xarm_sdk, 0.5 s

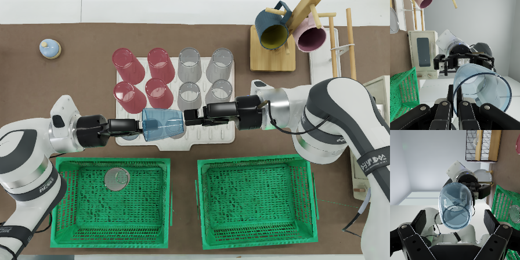R 537 -2 326, -10 100 0, 0 0 -100, 87. L 527 72 293, 8 -99 7, -2 7 100, 7. Camera 453 -16 879, 11 -2 -99, -1 -100 2
right.set_servo_cartesian([536.8, -2.3, 326.4, -90.0, 0.0, 5.6])
right.set_gripper_position(842)
left.set_servo_cartesian([527.0, 72.1, 293.4, 85.7, -0.5, 4.9])
left.set_gripper_position(65)

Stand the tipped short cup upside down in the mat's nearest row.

right.set_servo_cartesian([535.3, 24.3, 326.5, -89.9, -0.1, 5.7])
right.set_gripper_position(458)
left.set_servo_cartesian([524.9, 72.2, 294.4, 85.7, -0.3, 4.9])
left.set_gripper_position(4)
